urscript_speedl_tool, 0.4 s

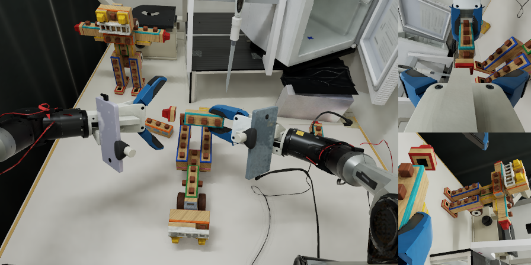R 56 488 478, -83 22 51, 4 -89 46, 29. L -53 480 482, 89 24 39, -4 89 -45, 29. Camera 705, 4 75 66, 100 -5 0

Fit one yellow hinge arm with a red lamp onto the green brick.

speedl(in_tool([0.000, -0.001, 0.002, 0.00, 0.00, 0.00]), a=5) # right
rq_move(255) # right
speedl(in_tool([0.000, -0.004, -0.001, 0.00, -0.01, -0.01]), a=5) # left
rq_move(255) # left
